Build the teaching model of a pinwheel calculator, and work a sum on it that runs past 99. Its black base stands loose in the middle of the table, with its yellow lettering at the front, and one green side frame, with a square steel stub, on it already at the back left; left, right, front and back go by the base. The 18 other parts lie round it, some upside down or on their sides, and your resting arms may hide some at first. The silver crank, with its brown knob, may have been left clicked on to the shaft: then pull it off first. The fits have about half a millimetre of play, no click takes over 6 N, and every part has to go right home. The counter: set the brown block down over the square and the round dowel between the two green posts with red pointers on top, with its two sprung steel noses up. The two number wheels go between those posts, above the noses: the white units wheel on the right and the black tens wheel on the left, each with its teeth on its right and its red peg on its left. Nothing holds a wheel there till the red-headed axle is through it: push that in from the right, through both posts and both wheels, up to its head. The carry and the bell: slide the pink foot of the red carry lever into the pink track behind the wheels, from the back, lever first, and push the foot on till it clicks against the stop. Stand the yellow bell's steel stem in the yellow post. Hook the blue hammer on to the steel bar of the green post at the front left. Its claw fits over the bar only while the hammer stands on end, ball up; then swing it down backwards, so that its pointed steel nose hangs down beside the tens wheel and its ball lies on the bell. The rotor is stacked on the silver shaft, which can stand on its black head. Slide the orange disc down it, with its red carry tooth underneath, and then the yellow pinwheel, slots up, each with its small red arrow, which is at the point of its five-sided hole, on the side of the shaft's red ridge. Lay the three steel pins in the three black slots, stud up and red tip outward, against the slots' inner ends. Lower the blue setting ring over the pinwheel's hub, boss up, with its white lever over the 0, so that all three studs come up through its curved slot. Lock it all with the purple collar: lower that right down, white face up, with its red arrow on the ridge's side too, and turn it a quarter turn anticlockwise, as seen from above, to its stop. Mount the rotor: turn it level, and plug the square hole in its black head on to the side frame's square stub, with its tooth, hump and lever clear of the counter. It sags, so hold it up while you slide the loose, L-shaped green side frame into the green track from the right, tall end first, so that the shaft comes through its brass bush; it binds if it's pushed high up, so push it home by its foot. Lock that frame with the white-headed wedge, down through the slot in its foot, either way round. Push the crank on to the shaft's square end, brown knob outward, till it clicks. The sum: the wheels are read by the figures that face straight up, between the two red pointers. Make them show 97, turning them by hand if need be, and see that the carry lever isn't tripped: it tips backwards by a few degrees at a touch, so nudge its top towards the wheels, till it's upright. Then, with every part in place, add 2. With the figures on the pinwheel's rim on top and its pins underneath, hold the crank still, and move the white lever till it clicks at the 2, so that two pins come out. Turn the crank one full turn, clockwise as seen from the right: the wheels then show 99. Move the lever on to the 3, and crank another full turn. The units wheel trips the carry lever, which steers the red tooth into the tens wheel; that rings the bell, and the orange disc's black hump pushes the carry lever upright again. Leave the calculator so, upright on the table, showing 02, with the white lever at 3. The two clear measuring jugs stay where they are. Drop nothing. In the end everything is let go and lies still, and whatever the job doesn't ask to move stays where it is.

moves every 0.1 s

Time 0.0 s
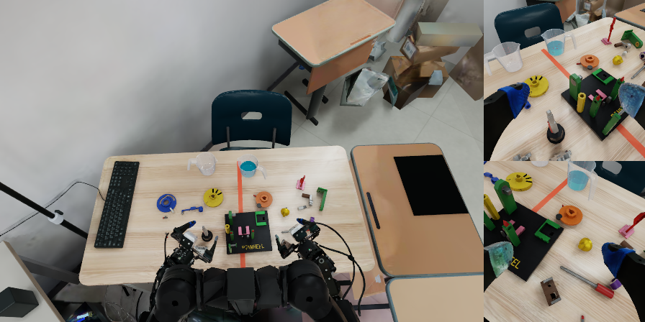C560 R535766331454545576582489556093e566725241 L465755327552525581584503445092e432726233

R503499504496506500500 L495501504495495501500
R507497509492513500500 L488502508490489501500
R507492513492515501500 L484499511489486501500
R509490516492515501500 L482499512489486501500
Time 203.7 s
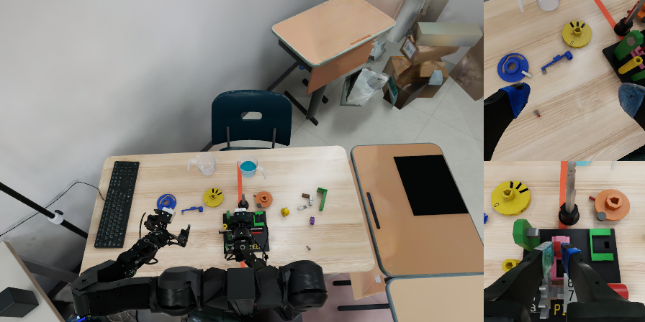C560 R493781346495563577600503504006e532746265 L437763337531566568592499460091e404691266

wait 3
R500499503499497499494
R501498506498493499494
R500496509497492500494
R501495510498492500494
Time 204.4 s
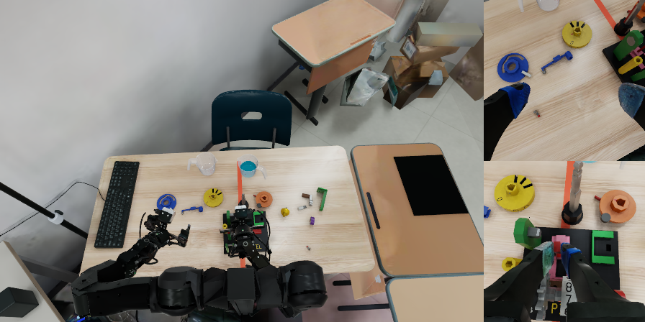C560 R492782347489567573599503512006e534747267 L437763337531566568592499460091e404691266

R501495510498492500495
R502495510498492500494
R502495508500495500495
R502495506
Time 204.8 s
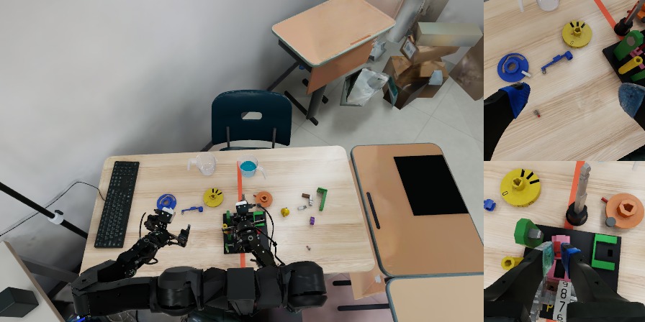C560 R492782349483570569598504520006e536747270 L437763337531566568592499460091e404691266

R501495505
R501495505
R501495505
R501496504
R502497503
R501498502
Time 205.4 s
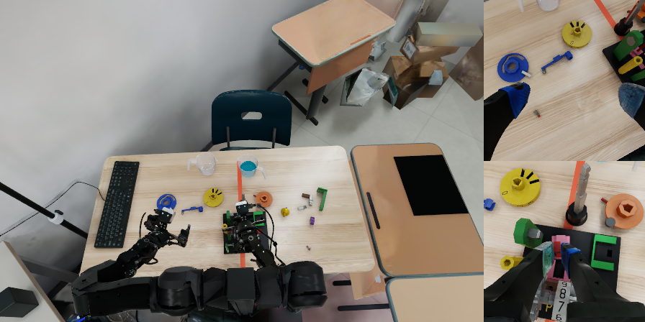C560 R493782349482570569598504521006e536747270 L437763337531566568592499460091e404691266

R501498502
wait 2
R500501501501500499495
R501503501501499498495
R500502501
R501502501
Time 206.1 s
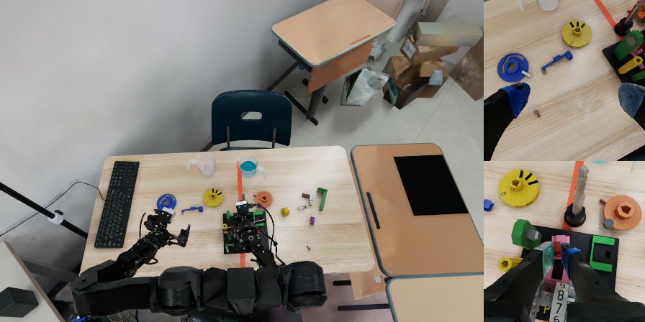C560 R493782349483570570598503521006e537747270 L437763337531566568592499460091e404691266

R501502497
R501502493
R501500495e507500500
R499500496e506500502
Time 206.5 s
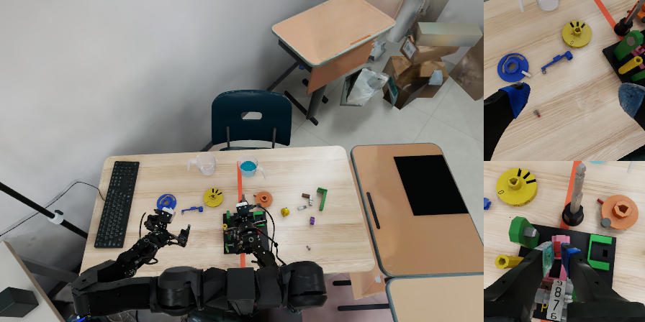C560 R494782348484569570598501521006e538747270 L437763337531566568592499460091e404691266

R497500498
R494501498
R493501498
R493502498
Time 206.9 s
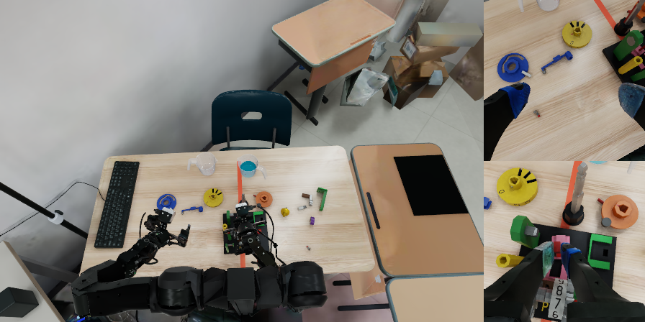C560 R493782348485569571598500521006e538747270 L437763337531566568592499460091e404691266

R495502497499504501495
R498502496499509501495
R499501496499512501495
R499500496499512501495
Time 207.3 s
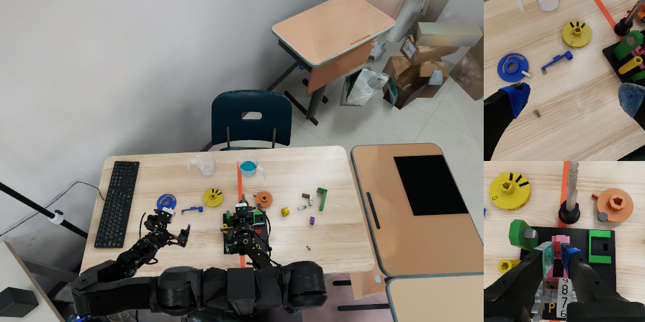C560 R494782348492569572600501510006e535747270 L437763337531566568592499460091e404691266

R498500497500506501495
R497500497
R499501496
R500501494499500499495
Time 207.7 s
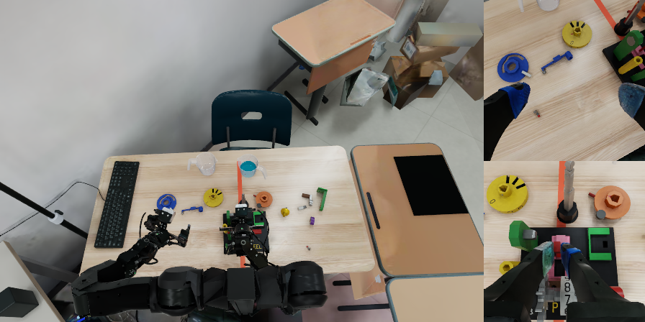C560 R494781348496569573600502505006e533747268 L437763337531566568592499460091e404691266

R499501495e496499493
R499501495e495499494
R499502496
R499502497
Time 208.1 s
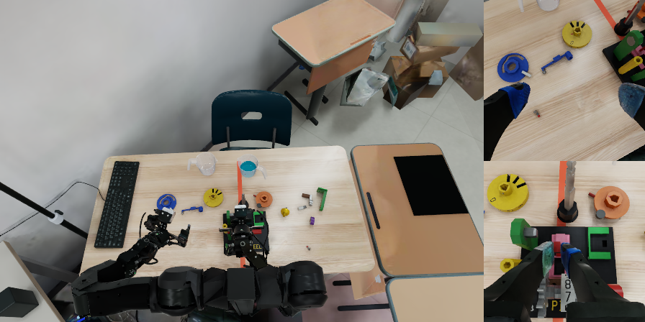C560 R493781347496568573600501505006e532747267 L437763337531566568592499460091e404691266

R499502497
R499502497
R499502497
R499502497
R499502498
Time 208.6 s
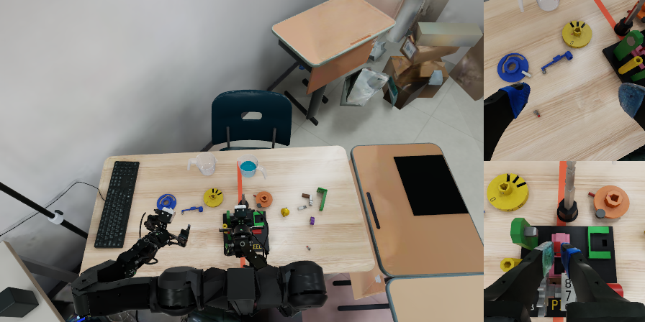C560 R493781347496569573600500505006e531747267 L437763337531566568592499460091e404691266

R499502499
R500501499
R499500502499503500495
R499499504498507500495
R498498507498508501494
R498498508499508501494
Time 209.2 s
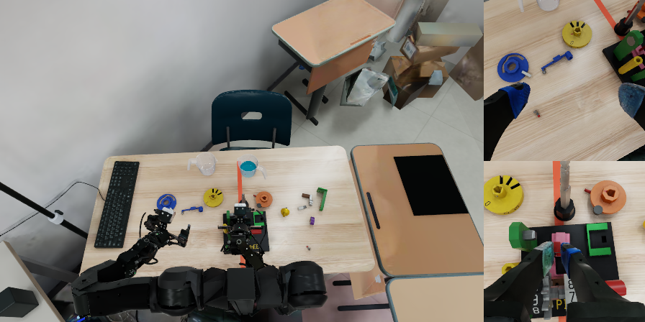C560 R493782347502571570600501496006e528746269 L437763337531566568592499460091e404691266

R498497509499508500494
R500497510499504501495
R501497508
R501497505
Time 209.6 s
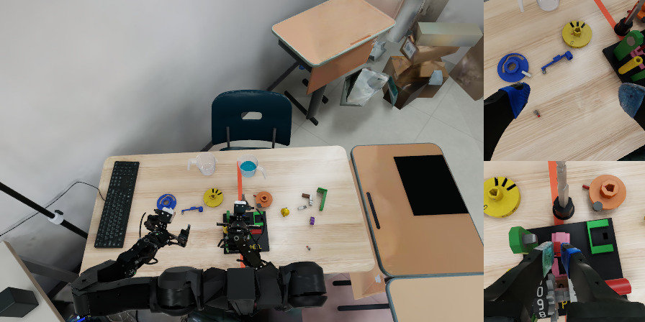C560 R493782349505574568600502491006e526746271 L437763337531566568592499460091e404691266

R501497505
R501497505
R501497505
R501497505
R501497504
R501498503
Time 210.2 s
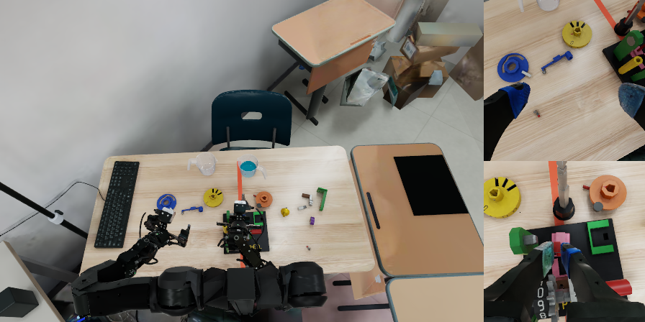C560 R493782349504574568600502491006e526746271 L437763337531566568592499460091e404691266

R501498502
R500498502
R500498502
R500498501
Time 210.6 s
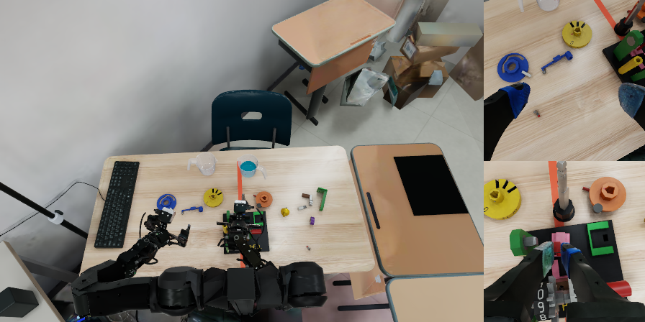C560 R493781349505573568600503491006e526746272 L437763337531566568592499460091e404691266

hold
hold
R499503500499502499495
R500505500499500500495
R500503501
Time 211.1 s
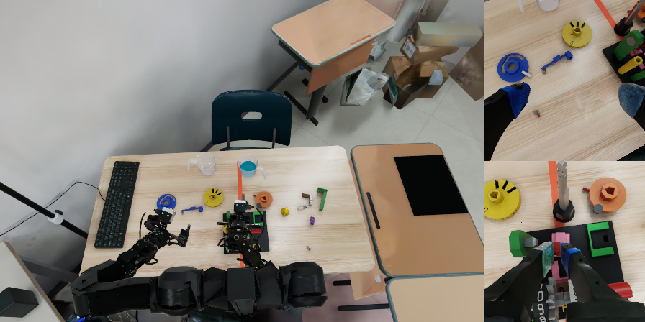C560 R493782350505573568600502491006e526746272 L437763337531566568592499460091e404691266

R501502499
R501502499
R500502499
R500502499
R500502499
R500502499
R500502499
R500502499
hold
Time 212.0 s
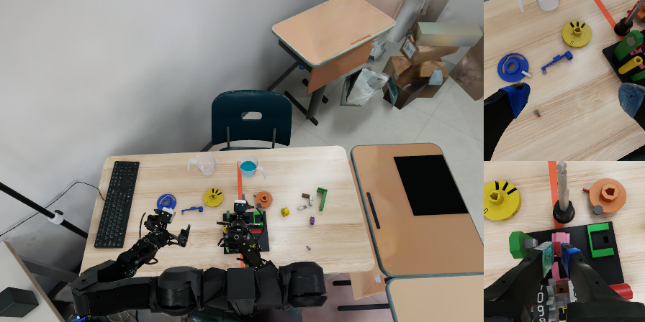C560 R493782350505573569600503491006e527746272 L437763337531566568592499460091e404691266

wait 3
R500500499500494501495
R500500499501489501495
R501497500502486501495
R501496499502486501494
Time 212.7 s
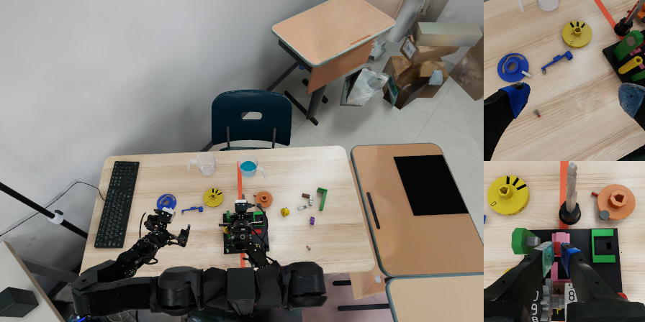C560 R493782350493572569600504505006e532747272 L437763337531566568592499460091e404691266

R501496499503486501494
R501496500503486501495
R501497500502491500495
R500497501502497499495
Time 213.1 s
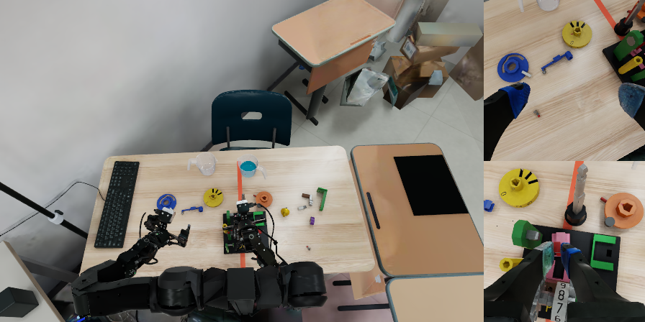C560 R493782349483571568598505520006e537747272 L437763337531566568592499460091e404691266

R499496501
R499496501
R499496501
R499497501
R500497501
R500497501
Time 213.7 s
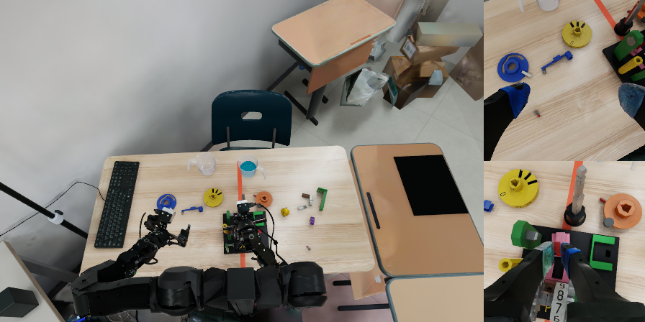C560 R493781350483571568598504520006e537747272 L437763337531566568592499460091e404691266

R500498501
hold
hold
R499503499498499498494
R499506498496498496494
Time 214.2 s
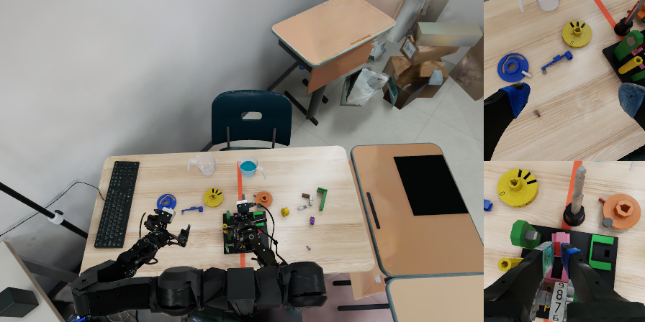C560 R493782349484572568598503521006e538747272 L437763337531566568592499460091e404691266

R498505497497498497494
R500504498
R501504494
R500504491
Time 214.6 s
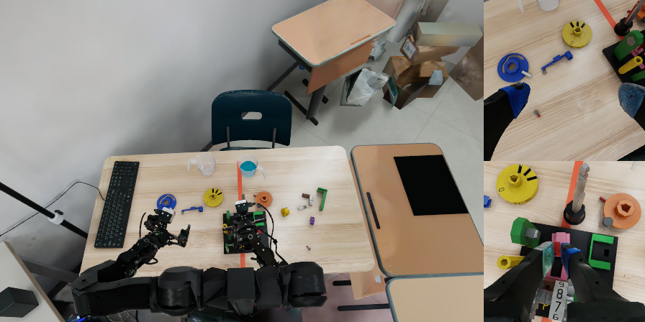C560 R493782349484572567598501522006e537747272 L437763337531566568592499460091e404691266

R500502494
R500502496
R498502498499500501494
R496502497
R495502497
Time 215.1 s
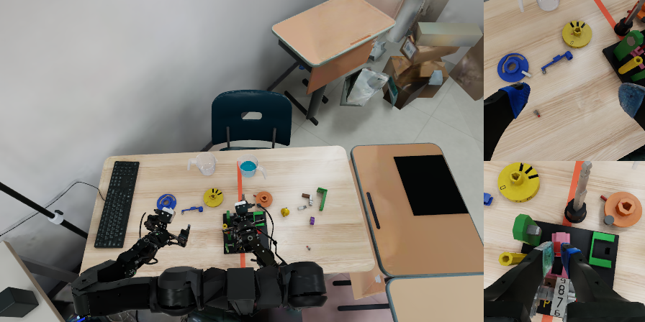C560 R493782348484572567597501522006e538747272 L437763337531566568592499460091e404691266

R495503497e501500504
R497503497498505501495e496500502
R498504495497509501495
R500504495497512500495
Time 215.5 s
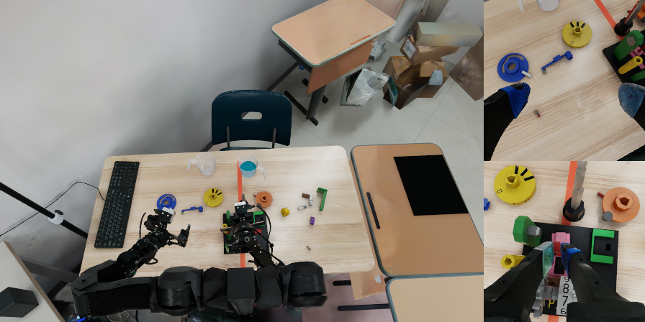C560 R493782348490572568599502513006e536747272 L437763337531566568592499460091e404691266

R500503495498512500495
R499502496499507501495
R499502496
R500502495
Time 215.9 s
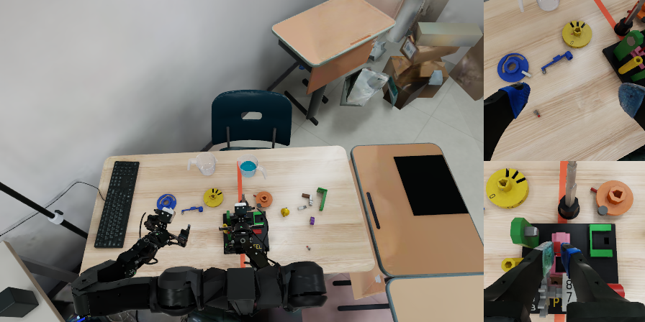C560 R493782347495572569600502505006e533747270 L437763337531566568592499460091e404691266

R501503493499500499495e495499491
R500503494e494499492
R499503496
R500503498
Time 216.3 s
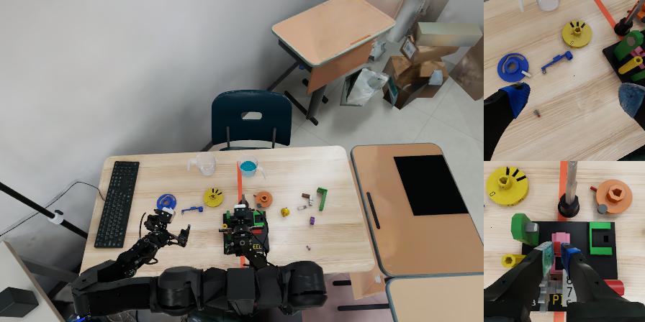C560 R493782346496572569600501505006e532747268 L437763337531566568592499460091e404691266

R499503498
R499503498
R499502498
R499502498
R499502498
R500501499
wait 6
R500501496498500500495
R501501493497500500495
R501501491497500500495
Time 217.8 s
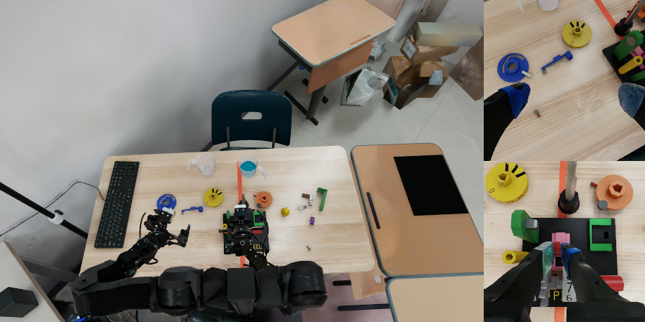C560 R493782344496574567600501505006e532747268 L437763337531566568592499460091e404691266

R501501491497500500495
R501501492497501500495
R500501491
R500501493
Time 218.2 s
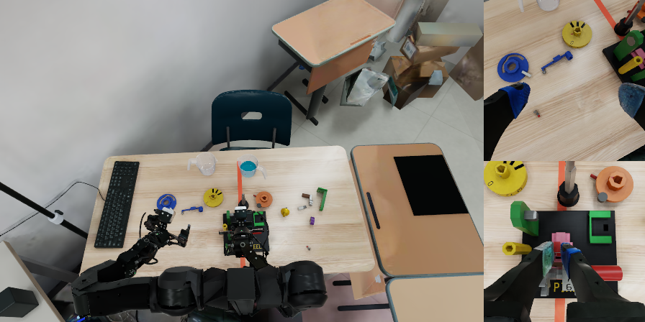C560 R493782342496576565600501504006e532747267 L437763337531566568592499460091e404691266

R500501493498500501495
R500501492497500501495e497499493
R500501494e496499494
R500502495
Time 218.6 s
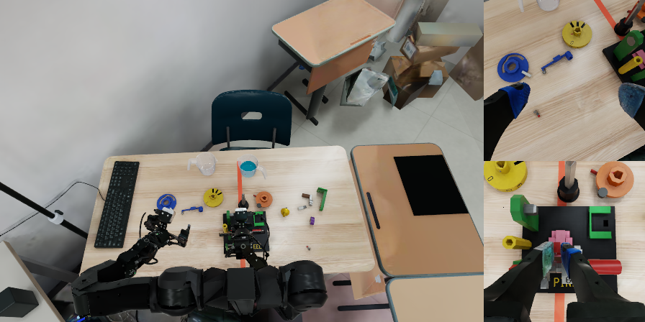C560 R494782340496577564600502504007e532746265 L437763337531566568592499460091e404691266

R500502497
R500501497
R500501497
R499502497
R499501498
R500501498
R500501499
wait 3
R500500500500500500514
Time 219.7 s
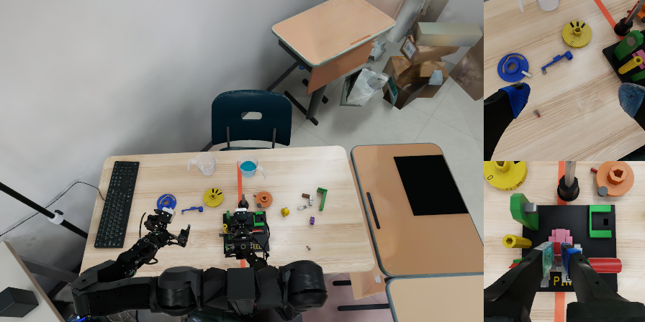C560 R494782339496578563600502504008e532746264 L437763337531566568592499460091e404691266

R500499501500500500513
R501497504502500500509
R501497505
R500497504
R500497504
R500497504
R500497504
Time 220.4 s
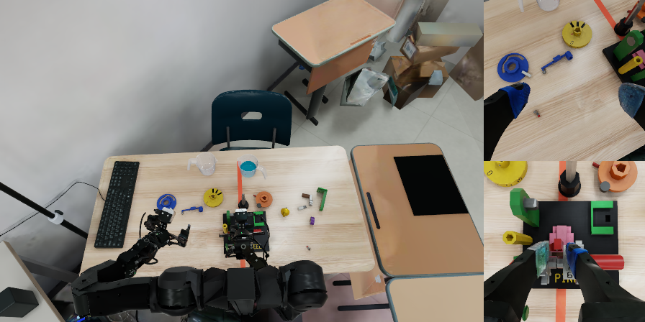C560 R493783339495578562600503504017e532746264 L437763337531566568592499460091e404691266

R501497504
R501497504
R500497503
R500498503
R500498502
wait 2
R501490493
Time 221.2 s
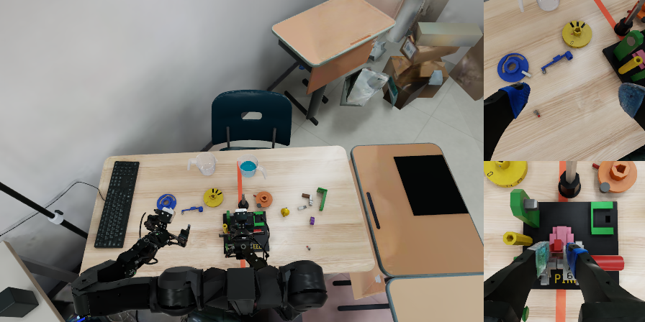C560 R494782339495578562600502504017e532746264 L437763337531566568592499460091e404691266

R501480485
R502478486502496497500
R506483489502492493500
R511487494503488490509
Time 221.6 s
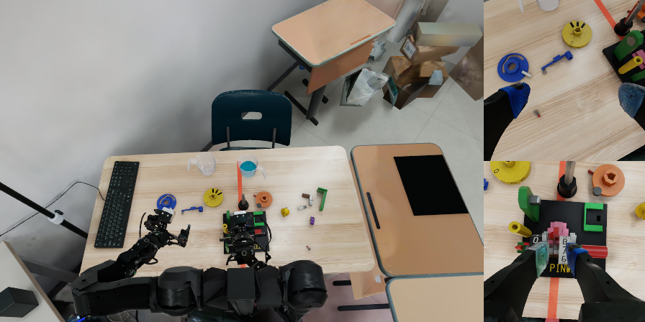C560 R495775334496577564599495512019e535746262 L437763337531566568592499460091e404691266

R513490497503485488509
R519493499504482485505
R521494501505480483500
R527497504506478481500
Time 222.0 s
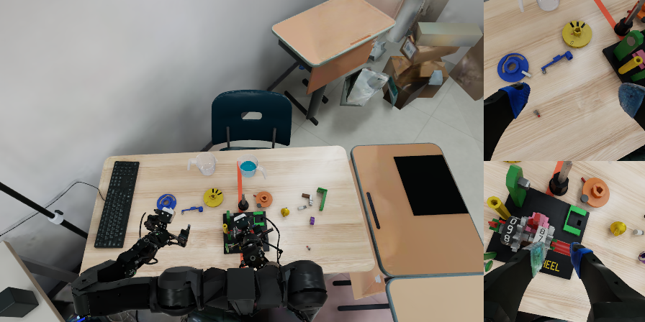C560 R503774333496575566589472537026e547745264 L437763337531566568592499460091e404691266

R530500506506477480500
R534505509506476480500e542485504
R535508511506476480500e541481504
R538513512506477479500
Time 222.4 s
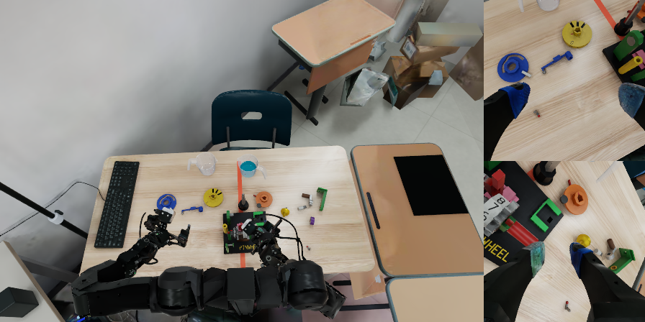C560 R515775336493571570563449558026e562740266 L437763337531566568592499460091e404691266

R536518512505476479500
R536522514505476478500
R535523516506477478500
R530524515505479480500
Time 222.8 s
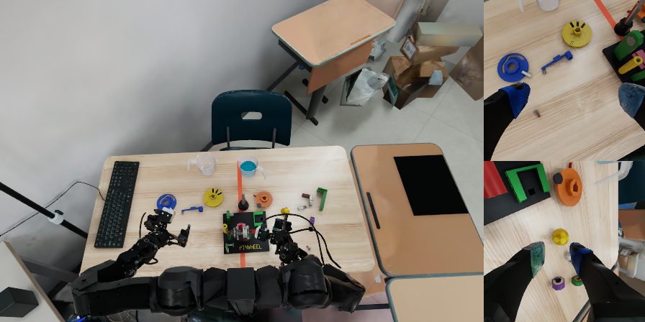C560 R528784341489568572523431568026e574731270 L437763337531566568592499460091e404691266

R527524514503481482500
R521522513503484485500
R519520512503486486500
R514519510503486487500
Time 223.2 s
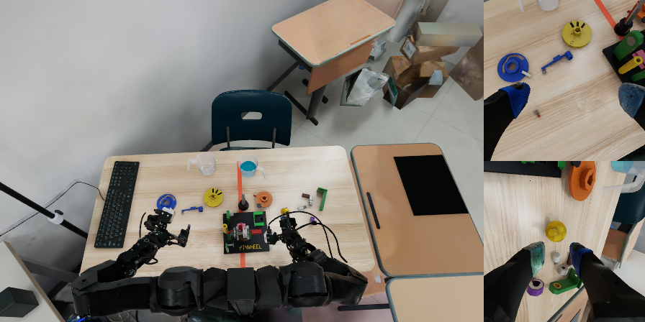C560 R537793346485567573486426566026e576728275 L437763337531566568592499460091e404691266

R514519511503486487500
R510520513503488489500
R506519515503490491500
R500511510501495496500
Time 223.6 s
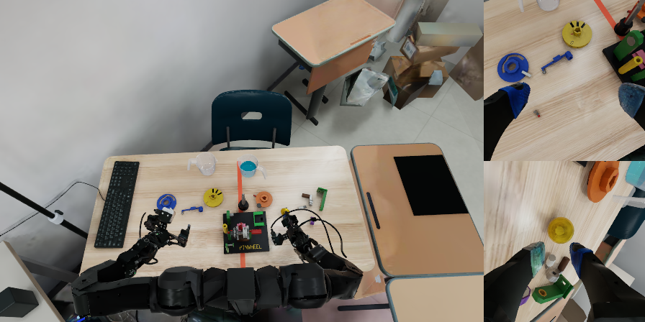C560 R542801351484568572465428560026e574730279 L437763337531566568592499460091e404691266

R501503504
hold
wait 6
R498504504
R497508507500499500500
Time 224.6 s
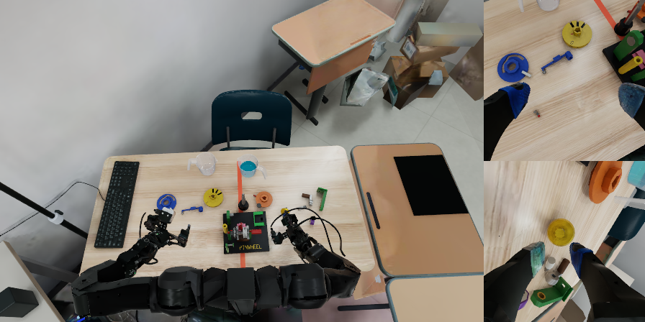C560 R541802352484568572464428560026e573731281 L437763337531566568592499460091e404691266

R499505505
R501505505
R500505506
R498505507
